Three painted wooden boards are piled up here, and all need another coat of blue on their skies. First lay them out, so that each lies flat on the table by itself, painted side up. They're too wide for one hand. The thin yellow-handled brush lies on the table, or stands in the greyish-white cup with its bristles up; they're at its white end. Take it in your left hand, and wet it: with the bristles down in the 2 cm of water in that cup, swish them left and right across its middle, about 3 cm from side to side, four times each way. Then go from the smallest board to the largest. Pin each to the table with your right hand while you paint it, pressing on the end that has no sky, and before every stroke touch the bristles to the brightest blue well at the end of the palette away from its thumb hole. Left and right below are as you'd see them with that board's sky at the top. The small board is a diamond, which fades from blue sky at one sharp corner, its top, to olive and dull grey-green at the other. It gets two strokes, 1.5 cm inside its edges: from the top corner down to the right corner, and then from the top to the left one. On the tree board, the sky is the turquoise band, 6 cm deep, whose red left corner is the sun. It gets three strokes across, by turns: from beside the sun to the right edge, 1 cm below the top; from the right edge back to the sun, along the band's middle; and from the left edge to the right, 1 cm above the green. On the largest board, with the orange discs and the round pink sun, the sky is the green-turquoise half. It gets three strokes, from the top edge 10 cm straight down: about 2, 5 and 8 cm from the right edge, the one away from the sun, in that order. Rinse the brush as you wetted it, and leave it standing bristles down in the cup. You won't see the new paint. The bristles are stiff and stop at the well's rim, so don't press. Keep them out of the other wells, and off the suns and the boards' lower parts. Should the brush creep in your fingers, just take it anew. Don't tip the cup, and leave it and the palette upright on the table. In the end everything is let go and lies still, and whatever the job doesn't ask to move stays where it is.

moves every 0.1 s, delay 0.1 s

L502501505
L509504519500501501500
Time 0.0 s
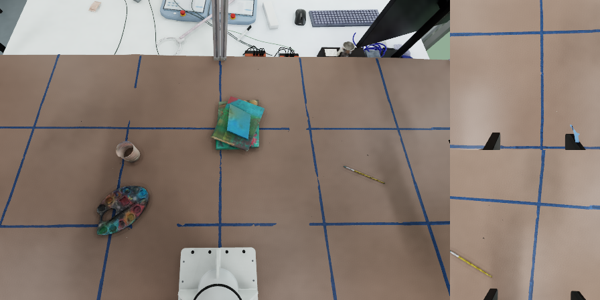C570 R700656312496600499600504508087 L292652293498600495600502499087

L522510541499501503500
L540516567499502504500
L564524592499503505500
L593532613499504506500
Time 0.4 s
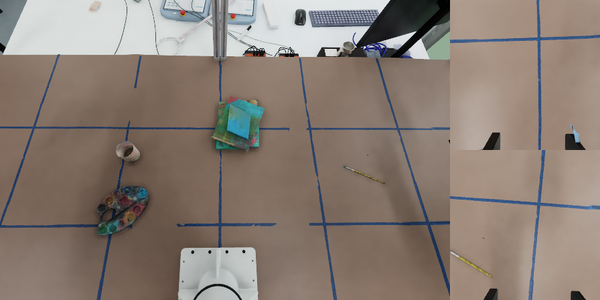C570 R700656312496600499600504508087 L298654304496600494600504497087

L581527592500503505500
L608534601500504505500
L584525572501503503500
L618533583501503503500
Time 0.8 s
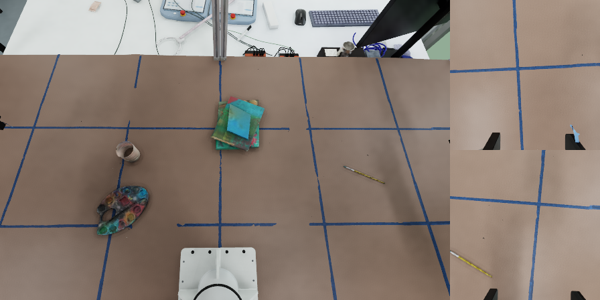C570 R700656312496600499600504508087 L319662328491599494599508494087

L595525561501503502500
L636533571502503502500
L609526553501503501500
L654533558502503501500
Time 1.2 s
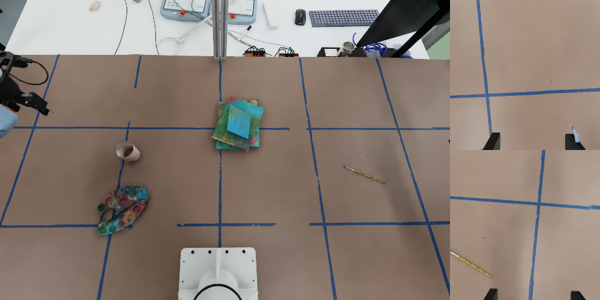C570 R700656312496600499600504508087 L346669345489599495599510492087

L622525542
L668531541502502499500
L632523528
L600517519
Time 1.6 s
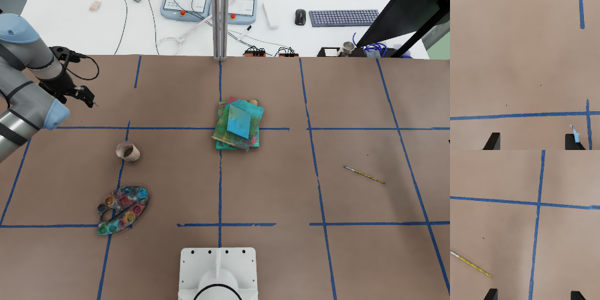C570 R700656312496600499600504508087 L379676356489599497599511490087

L637519514502502498500
L607514509
L660517503502502497500
L628513500502501497500
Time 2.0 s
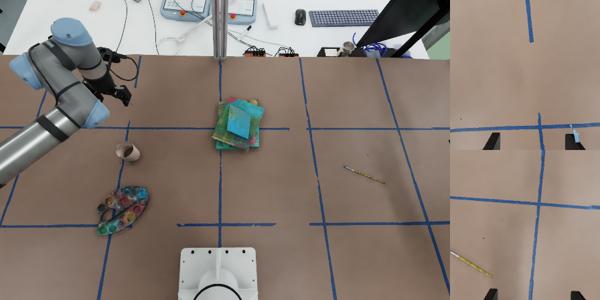C570 R700656312496600499600504508087 L407680360490600498599509489087

L666513489502501496500
L629509488501501497500
L656506477501501495500
L618503480501500496500
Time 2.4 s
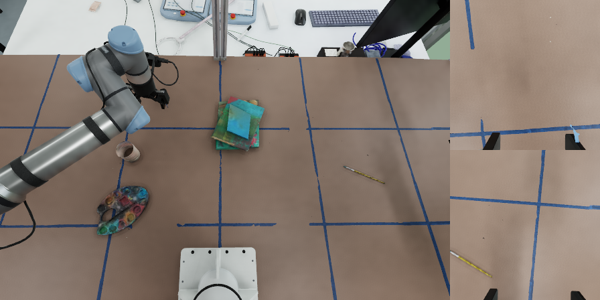C570 R700656312496600499600504508087 L442683358493600499599507489087

L637500470501500495500
L603499476500500496500
L612497469500500496500
L607495467500500496500
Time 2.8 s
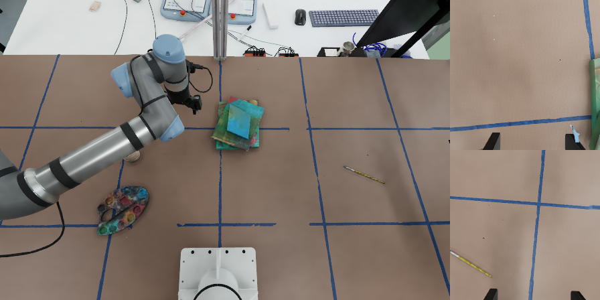C570 R700656312496600499600504508087 L472683352497600500599503489087

L591495470500500496500
L566495478
L541496486
L523498492
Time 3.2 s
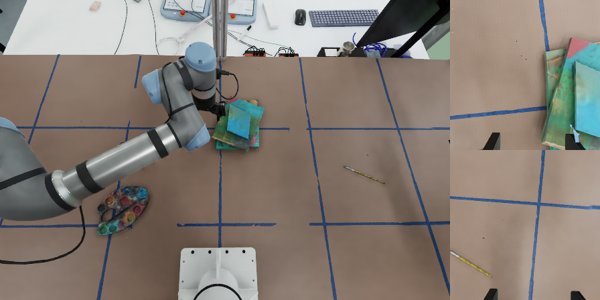C570 R700656312496600499600504508087 L491682346499600500599500489087

L512499496
L506499498
hold
L498500501
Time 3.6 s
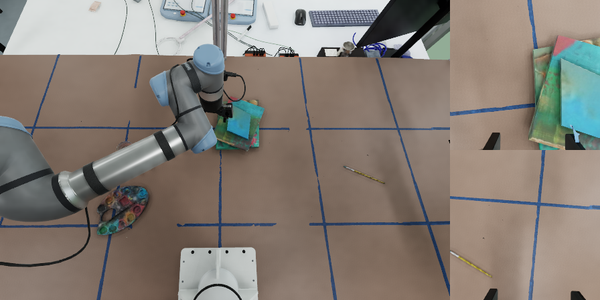C570 R700656312496600499600504508087 L495682345500600500599500489087

L496500502
L496500502
L496500502
L496500502
L496501502
L497501501
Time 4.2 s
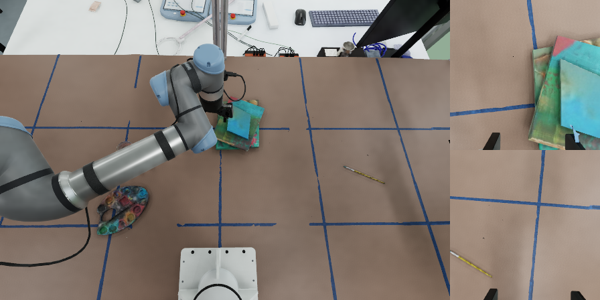C570 R700656312496600499600504508087 L495682345500600500599500489087

L499500500
hold
hold
hold
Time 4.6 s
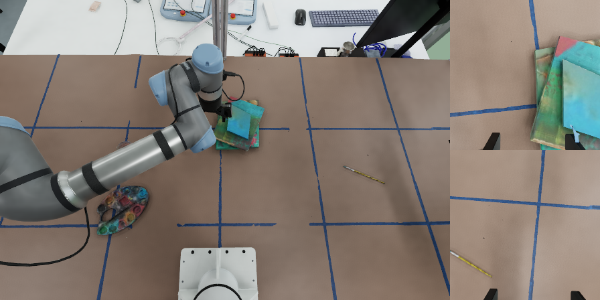C570 R700656312496600499600504508087 L494682345500600500599500489087

R497501503
R488503513499501499500
R473507527499501498500
R453512545499502496500
R430518560498503495500
R404524572499504494500
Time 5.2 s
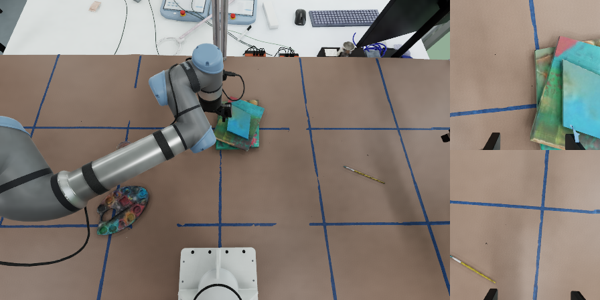C570 R693658319498600498600502507087 L494682345500600500599500489087

R419520559499503495500
R398525562500504495500
R375529561500504496500
R395524548500503497500
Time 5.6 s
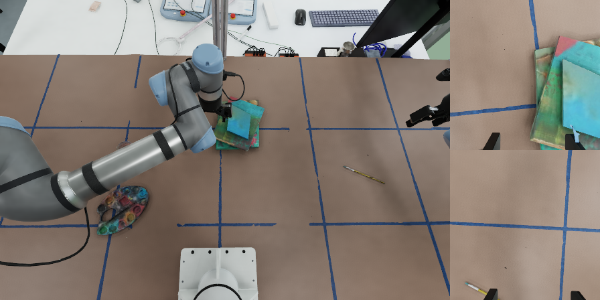C570 R670663334503600497600497504087 L494682345500600500599500489087

R369529547501504497500
R400521532501503498500
R372526530501504498500
R401519521501503499500
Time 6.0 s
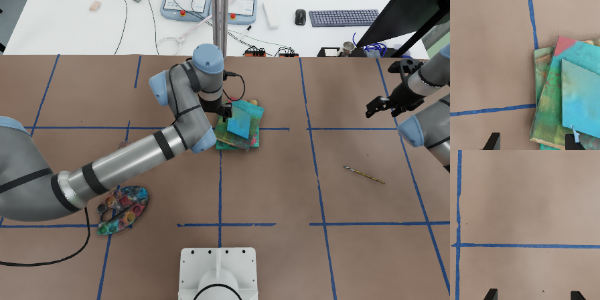C570 R642669345505600498600495501087 L494682345500600500599500489087

R370524518501504500500
R399518511501503500500
R370522506501504501500
R399516502501503501500
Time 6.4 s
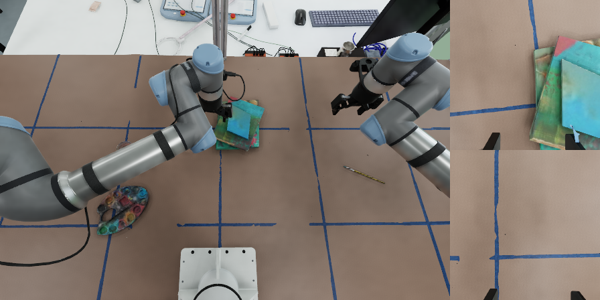C570 R615674348505600498600495498087 L494682345500600500599500489087

R374518496501505502500
R357518487502505503500
R382514488501504502500
R374512481501505503500
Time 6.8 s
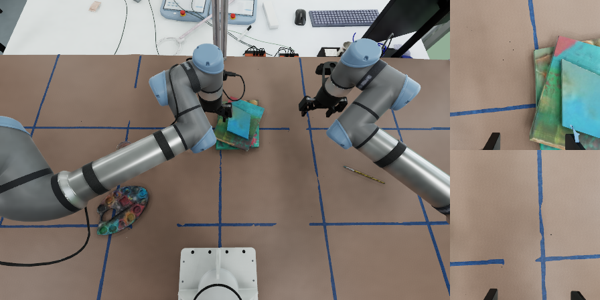C570 R589678348504600499600496494087 L494682345500600500599500489087

R380510476501505503500
R389508474501505503500
R410505477500504503500
R438503483500502502500
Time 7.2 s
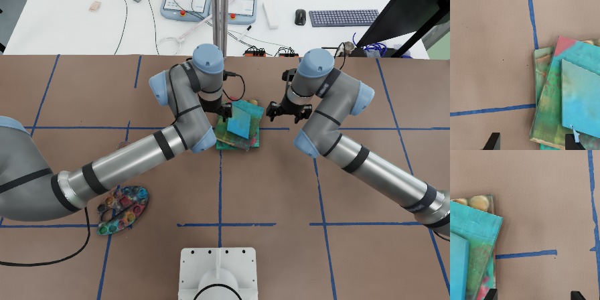C570 R557681342501600500599499490087 L494682345500600500599500489087

R463502489
R480501494
R490500497
R495500499
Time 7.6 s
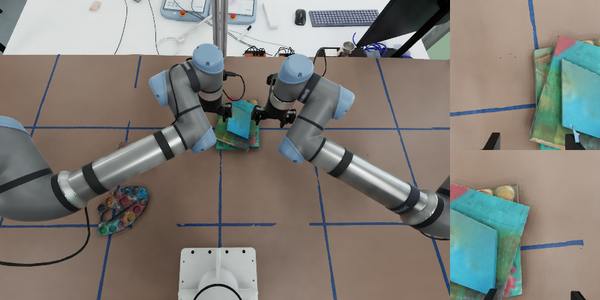C570 R549682339500600500599500489087 L494682345500600500599500489087

R497500500
hold
hold
hold
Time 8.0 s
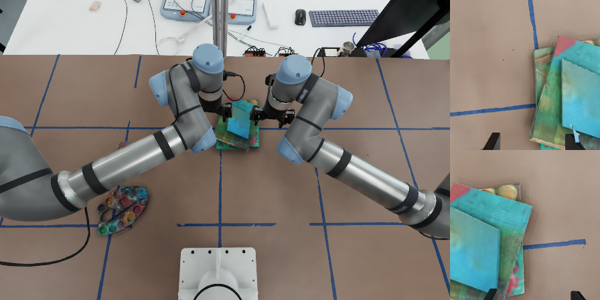C570 R548682339500600500599500489087 L494682345500600500599500489087

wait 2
R499502501500508500500 L502503501500492500500
R498504503500516500500 L504505502500483500500
R496506504500523500492 L506507504500476500492
R494507505500528500492 L509507504500471500492
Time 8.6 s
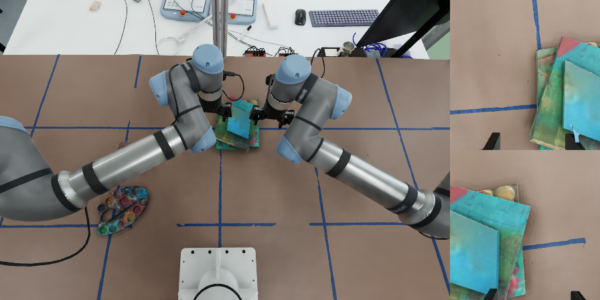C570 R548682339500600500598500481087 L494683346500600500600500497087

R494508506500530500489 L510508504500468500488
R493508506500532500489 L510509504500467500488
R493508506500532500492 L511509505500466500487
R493509506500532500493 L511509505500466500492
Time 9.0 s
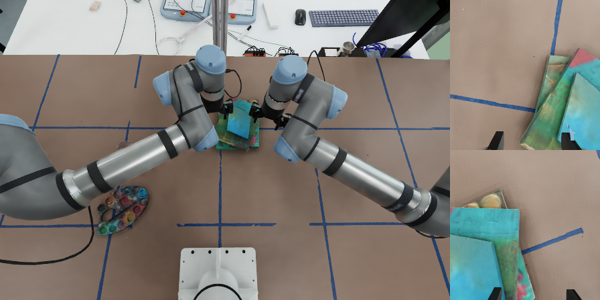C570 R546684341500600500590499457076 L496685347500600500597500523077

R493509506501532500492 L511509505500466500490
R493509506501532500492 L511509505500466500492
R493509506501532500493 L511509504500466500490
R493508506500532500493 L511509504500466500492
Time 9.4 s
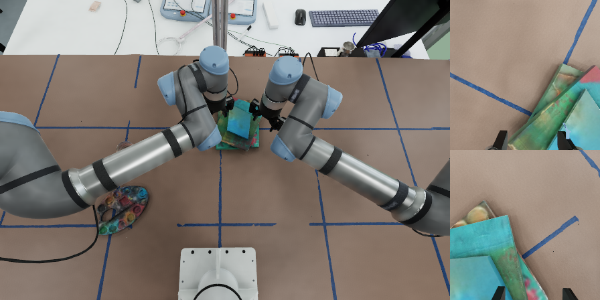C570 R545686342500600500576500435069 L498687348500600500587500550069

R493508506500533501492 L511508504500466500489
R493508507500533501492 L510508504500466500491
R493509506500533501492 L510508505500466500489
R493509506500532500492 L510509505500466500492
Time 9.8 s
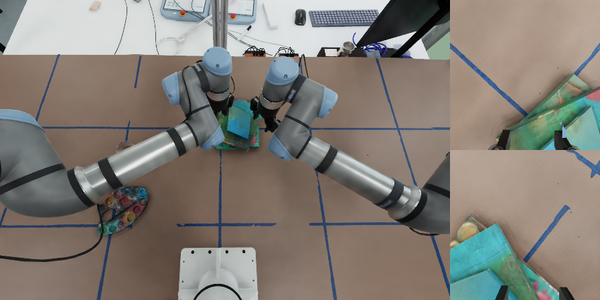C570 R543688344500600500555500416061 L500689350500600500569500572061

R493509506500532500492 L511509505501466499490
R493508506500532500492 L511509504501466499492
R493508506500532500492 L511509504501466499490
R493508506500532500492 L511509504500466500492
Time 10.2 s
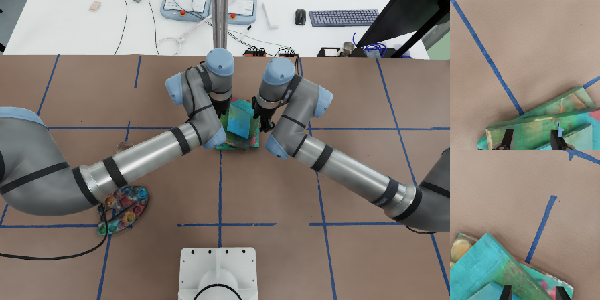C570 R542690345500600500534500406055 L502691351500600500549500587053

R494508506500530500492 L511510504500470500490
R494507505500527500493 L510511504500474500493
R495507505500523500500 L509511503500479500495
R496505504500518500500 L508510502500484500500
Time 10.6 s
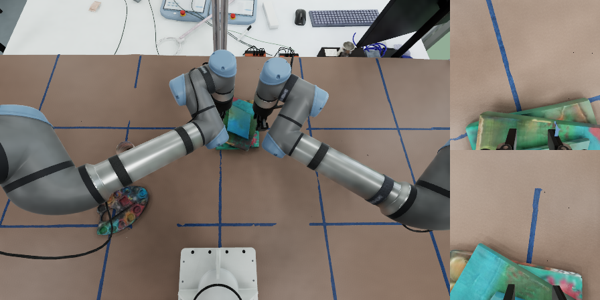C570 R540692347500600500507500400046 L504694352500600500522500597044

R496506503500515500500 L506508501500489500500
R496507503500512500500 L505507500500494500500
R496507503500511500500 L505506500500497500500
R496508503500510501500 L504505500
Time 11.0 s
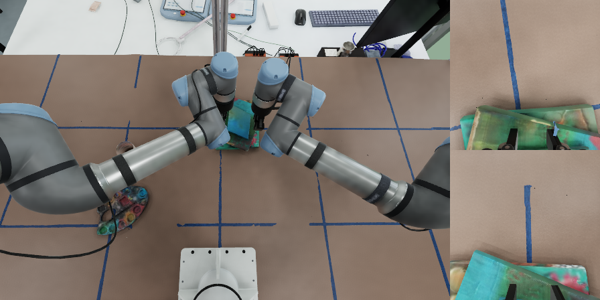C570 R540694347501600500495500400045 L505696353499600500514500599043

R497507503500509501500 L504505500
R497506502500506501500 L504503499
R498505501500504500500 L503502499
R498505500 L503501499
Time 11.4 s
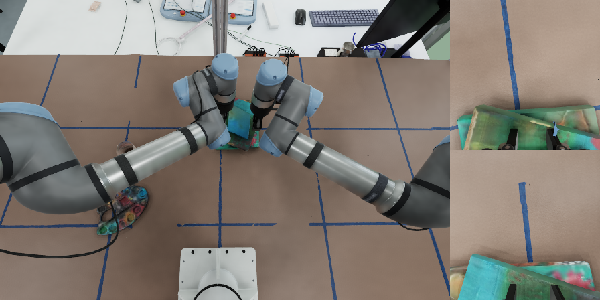C570 R539696348500600500488500401045 L505697353499600500513500599043

R498505500 L503500499
R498505500 L503500499
R498504501 L502500499
R499503501 L502500499
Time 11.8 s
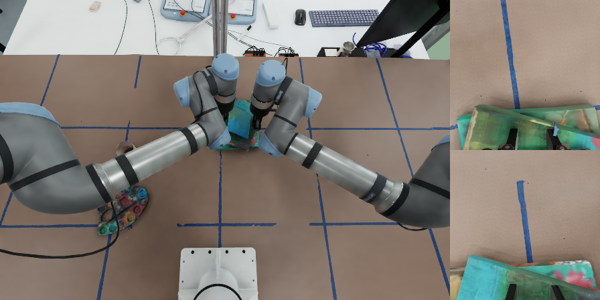C570 R539697348501600500487500401045 L506697353499600500513500599043

R499503500 L500500499
R500503499 L499501499
R501503499 L498502499
R501502499 L498502499
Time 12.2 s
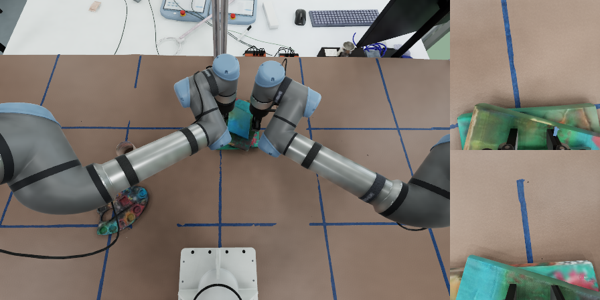C570 R538697348500600500487500401045 L506697353500600500514500599043

R502502499 L497503499
R503503498 L496503499
R503504498 L496504499
R503503498 L496503499
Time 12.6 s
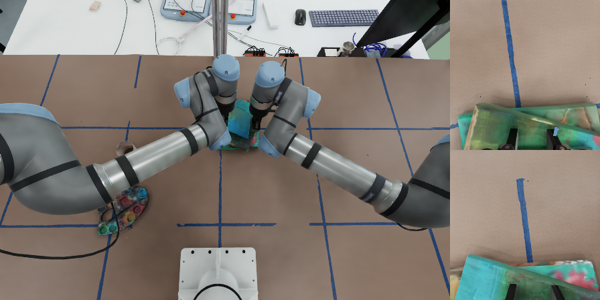C570 R539698348500600500487500401045 L506698352500600500514500599043

R503503498 L496504499
R503503498 L496504498
R503504498 L495505498
R503503498 L495505498
R503503498 L495505498
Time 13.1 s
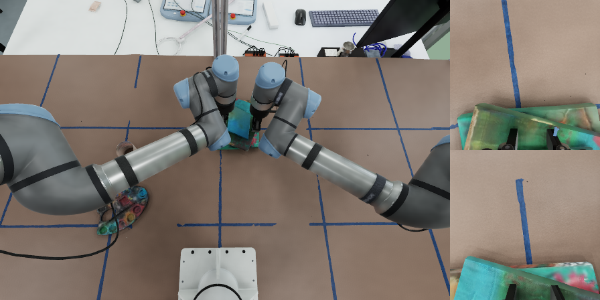C570 R539698348500600500487500401045 L506698352500600501514499599043

R503503498 L495505498
R503503498 L495505498
R503503498 L495505498
R503503498 L495505498
R503503498 L495505498
R503503498 L495505498
R503503498 L495505498
R503503498 L495505498
R503503498 L495505498
R503503498 L495504498
R503503498 L495504498
R503503498 L495505498
R503503498 L495505498
R503503498 L495505498
R501500499 L497501499
R499498500 L499498500
R497498500 L501498500
R496499501 L502499500
R494499501 L505499500
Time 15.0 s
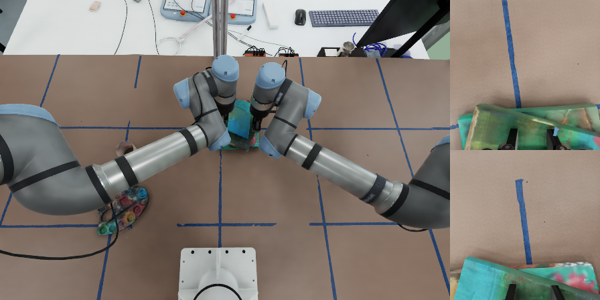C570 R539698348500600500487500401045 L506698352500600501514499599043

R493500501 L506500499
R493500500 L506500499
R493499500 L506499498
R493499500 L506499498
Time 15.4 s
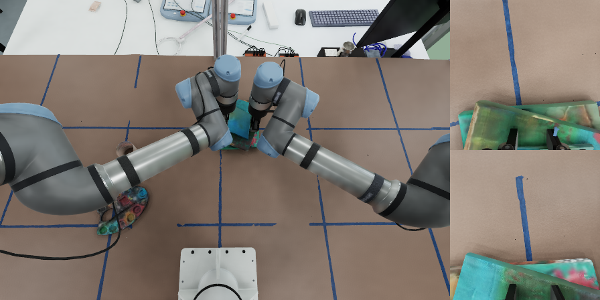C570 R537698348501600500487500401045 L508698352500600500514500599043

R493498500 L507498498
R492498499 L508498497
R490497499 L510497496
R491497499 L510497496
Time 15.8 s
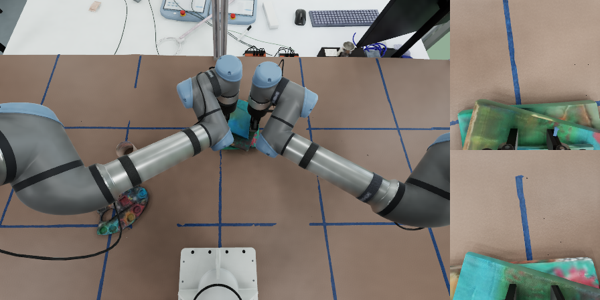C570 R537698348501600500486500401045 L508698352499600501513500599043

R491497499 L509497496
R491497499 L509498496
R491493499 L509493496
R491489499 L509489496
R491485499 L509485496
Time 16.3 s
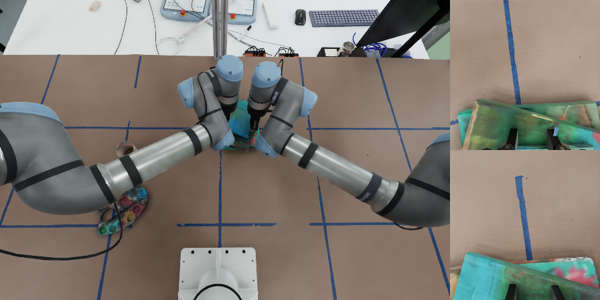C570 R537698348502600500486500401045 L508698352498600501513500599043

R491481499 L509481496
R491482500 L508484497
R491486500 L508488496
R491489499 L508492496
